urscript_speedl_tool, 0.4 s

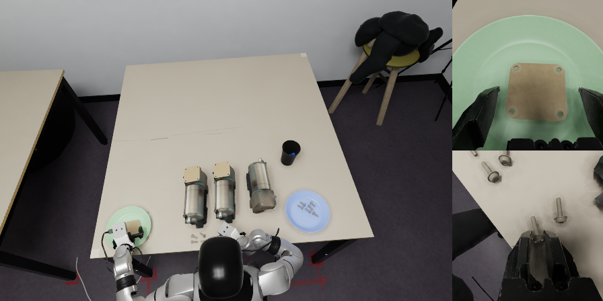R -23 1154 273, -48 82 32, 57 1 82, 12. L -419 1136 310, -18 63 75, 97 -1 24, 81. Camera 1174, -2 85 52, 100 2 0

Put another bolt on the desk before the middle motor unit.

speedl(in_tool([0.000, 0.001, -0.001, 0.00, 0.00, 0.00]), a=5) # right
rq_move(177) # right
speedl(in_tool([0.000, 0.000, 0.000, 0.00, 0.00, 0.00]), a=5) # left
rq_move(0) # left
